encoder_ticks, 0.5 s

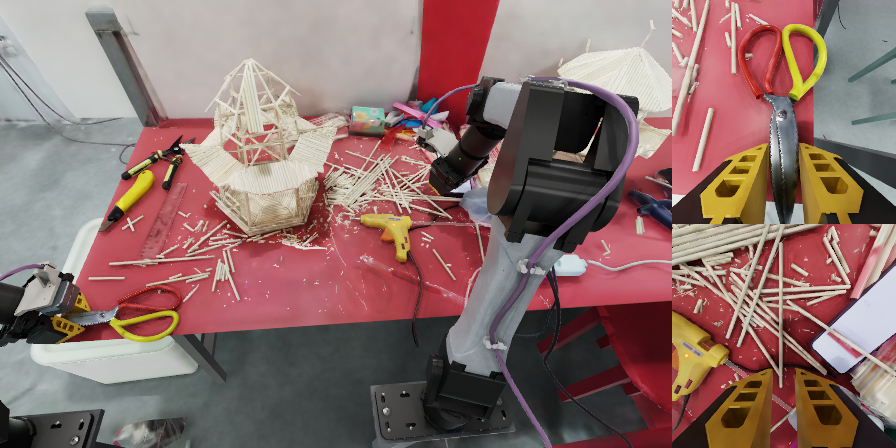R joints -17 114 88 -52 -10 -50, 412 -409 75, 25 10 -96, 55 -83 5, 17. L joints 22 89 35 -50 35 113, 181 281 18, 4 -61 -79, -100 -7 1, 25. Camera -83 -118 589, 61 -8 -79, -9 -100 4
1850,3347,3047,1460,1936,1478,17,2301,3058,2442,1482,2448,3329,25

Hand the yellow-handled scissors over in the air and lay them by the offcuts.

1846,3374,3059,1425,1948,1481,17,2301,3058,2442,1482,2448,3326,0
